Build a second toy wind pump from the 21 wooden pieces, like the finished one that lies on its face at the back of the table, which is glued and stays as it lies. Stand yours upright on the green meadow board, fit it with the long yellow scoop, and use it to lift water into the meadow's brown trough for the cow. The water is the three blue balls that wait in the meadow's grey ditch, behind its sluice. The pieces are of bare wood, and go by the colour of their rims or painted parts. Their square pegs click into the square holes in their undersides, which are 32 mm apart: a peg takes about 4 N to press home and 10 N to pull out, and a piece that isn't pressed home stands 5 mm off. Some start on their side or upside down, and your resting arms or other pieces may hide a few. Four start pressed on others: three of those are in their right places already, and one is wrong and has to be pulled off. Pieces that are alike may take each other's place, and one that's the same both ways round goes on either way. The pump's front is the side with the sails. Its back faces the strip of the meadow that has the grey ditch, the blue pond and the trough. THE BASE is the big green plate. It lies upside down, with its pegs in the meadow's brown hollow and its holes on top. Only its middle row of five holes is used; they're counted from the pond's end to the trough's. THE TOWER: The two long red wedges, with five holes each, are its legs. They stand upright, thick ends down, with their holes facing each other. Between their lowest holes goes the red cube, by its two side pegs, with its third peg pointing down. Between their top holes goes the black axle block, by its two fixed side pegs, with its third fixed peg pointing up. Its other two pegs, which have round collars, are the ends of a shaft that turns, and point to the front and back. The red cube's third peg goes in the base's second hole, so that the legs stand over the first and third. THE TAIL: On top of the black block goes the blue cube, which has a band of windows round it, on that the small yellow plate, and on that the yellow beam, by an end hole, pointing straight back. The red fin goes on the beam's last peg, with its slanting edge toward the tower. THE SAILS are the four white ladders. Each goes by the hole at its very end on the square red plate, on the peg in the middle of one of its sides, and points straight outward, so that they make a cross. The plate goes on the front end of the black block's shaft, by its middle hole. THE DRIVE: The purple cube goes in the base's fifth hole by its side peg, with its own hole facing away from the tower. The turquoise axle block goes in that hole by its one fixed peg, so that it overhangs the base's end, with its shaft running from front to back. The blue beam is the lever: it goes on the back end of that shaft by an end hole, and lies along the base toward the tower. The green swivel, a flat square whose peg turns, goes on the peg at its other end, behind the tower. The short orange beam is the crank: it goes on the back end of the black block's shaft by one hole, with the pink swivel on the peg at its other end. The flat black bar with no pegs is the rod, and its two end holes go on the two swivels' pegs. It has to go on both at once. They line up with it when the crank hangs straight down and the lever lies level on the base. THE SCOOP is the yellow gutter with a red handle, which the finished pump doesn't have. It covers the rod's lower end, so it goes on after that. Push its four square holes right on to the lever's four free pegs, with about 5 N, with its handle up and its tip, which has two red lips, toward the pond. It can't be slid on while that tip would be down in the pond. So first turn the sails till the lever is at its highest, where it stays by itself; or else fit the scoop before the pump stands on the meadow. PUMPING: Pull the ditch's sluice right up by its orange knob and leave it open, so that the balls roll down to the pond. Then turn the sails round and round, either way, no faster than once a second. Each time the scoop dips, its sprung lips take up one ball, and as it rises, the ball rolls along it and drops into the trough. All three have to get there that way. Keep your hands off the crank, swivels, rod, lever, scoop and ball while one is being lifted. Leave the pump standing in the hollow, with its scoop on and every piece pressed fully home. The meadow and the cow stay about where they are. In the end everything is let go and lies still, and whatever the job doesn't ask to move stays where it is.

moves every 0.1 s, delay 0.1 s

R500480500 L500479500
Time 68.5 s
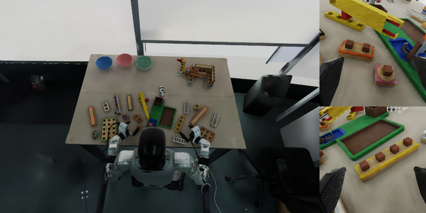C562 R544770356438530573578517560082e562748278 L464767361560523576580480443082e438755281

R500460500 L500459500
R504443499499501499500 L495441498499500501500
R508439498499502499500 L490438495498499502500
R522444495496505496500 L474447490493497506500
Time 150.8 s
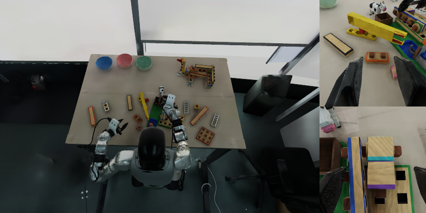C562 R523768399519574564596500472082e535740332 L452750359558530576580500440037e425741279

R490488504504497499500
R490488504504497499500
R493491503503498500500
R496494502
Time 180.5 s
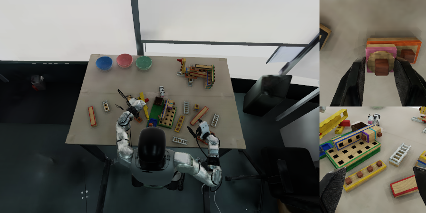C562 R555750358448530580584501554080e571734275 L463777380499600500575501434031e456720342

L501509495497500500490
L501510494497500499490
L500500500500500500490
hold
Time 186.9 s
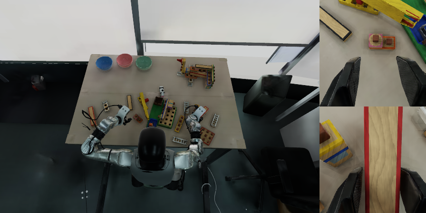C562 R576778383554568550568500427031e557747315 L456753368541573554579501438042e417715306

R500500500500500500469
R500500500500500500469
R500500500500500500469
R500494500
R500488500
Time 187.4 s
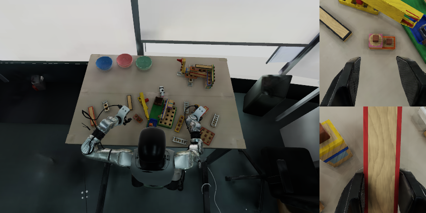C562 R576778383554568550568499427031e557747315 L456753368541573554579501438042e417715306

R500480500
R501474500
R500482500
R500491500
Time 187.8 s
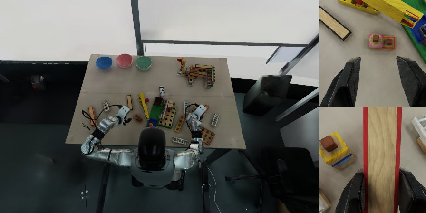C562 R576771383554567550569499427031e558745316 L456753368541573554579501438042e417715306

R500497500
R501497501
R501497501
R501498501
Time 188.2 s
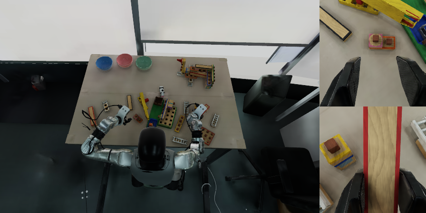C562 R576770383554567550569499427031e558745316 L456753368541573554579501438042e417715306

hold
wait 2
R506490500502501492490 L502499499500502498510
R511481501503501484490 L505497498500504496510
R515473502505502478490 L506495498500505495506
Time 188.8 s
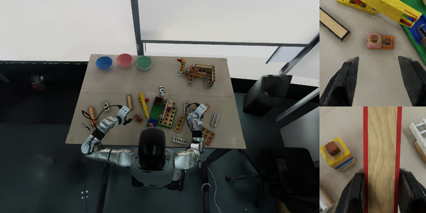C562 R577767383559563551568496427031e558745316 L458753367545573552577498436051e417715306

R516473502505502477490 L505494500501504495500
R515472503506502477490 L505494500501504495500
R515471503506502476490 L505494500501504495500
R514471502506502476490 L505493500501505495500
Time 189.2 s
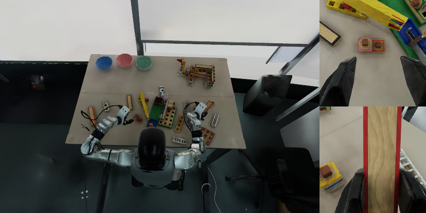C562 R583758384574542552564482425031e560743316 L460751366553569549573493432052e417715305

R513471502506502476490 L504494500501505495500
R510470502506502476490 L504494500501504495500
R508470501506501476490 L504494499501504495500
R506470500506501476490 L505494499501504494500
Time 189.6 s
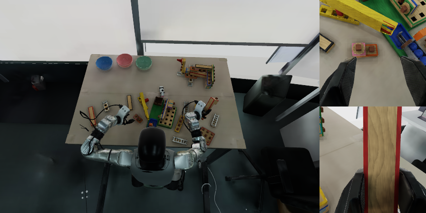C562 R587748385583517553556469423031e561742316 L462749365560566546568488428052e417715305

R504470500507501476490e499501499 L505494500501505494500
R499470501507500477490e498502499 L505494500501505494500
R498469500507499477490 L505494500500505495500
R495470500507499476490 L506496499500505495500
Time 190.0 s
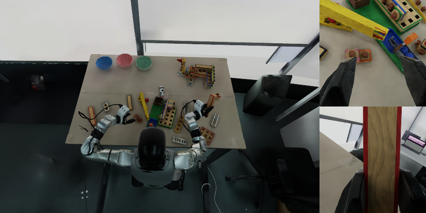C562 R587738385584491553546460421031e561742316 L464747365567561542563483424052e417716305

R492468500508498476490 L506496498500504495500
R488469499507498476490 L505497498499504494500
R487468498507498476490 L505496498500505494500
R483470499508497477490 L506495499501505494500
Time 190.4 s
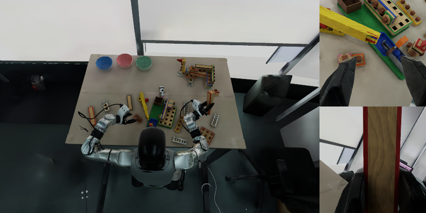C562 R584728385576465554537454419031e563740316 L466745364574556538557478421052e417717305

R481470498508496477490e499501500 L506496498500505495500
R479473497508496477490e499502499 L506496498499505494500
R479474496508496477490 L506496499500505494500
R476477496507496477490 L505497498500504494500
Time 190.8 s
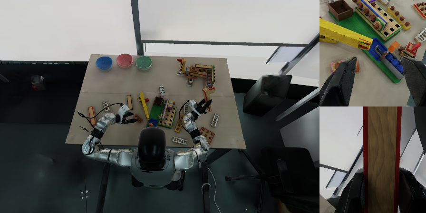C562 R577718385561442554529452417031e563740316 L468743363580551533550474417052e417718306

R475479496507496477490 L506496498500504495500
R472481495507495477490 L506495498500505495500
R471483494507495477490 L507495498500505494500
R469486493507494477490e500501498 L506497498500505494500
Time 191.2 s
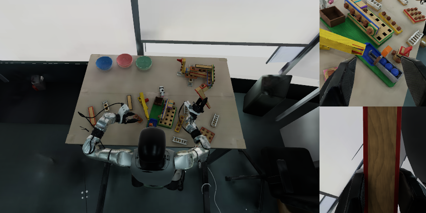C562 R568712384540425553521451415031e564738316 L470742362585545528544471415052e417720307

R467488493507494478490e500502498 L506496498500505494500
R466491492507494478490 L506496498500505495500
R465493492506494477490 L506495498500505495500
R465495491506493477490 L507496498500505494500
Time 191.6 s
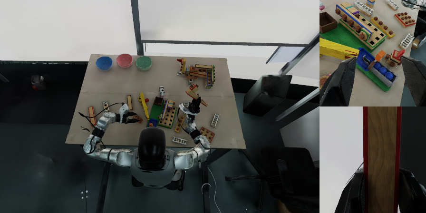C562 R556708382514415550515452414031e565737316 L472740361589539523537468413052e418722308

R464497490506493478490 L507496498500505494500
R464500489506492478490 L507496498500505494500
R465503488506492478490 L507495498500505495500
R466506487506492478490e501501497 L507496498499505494500
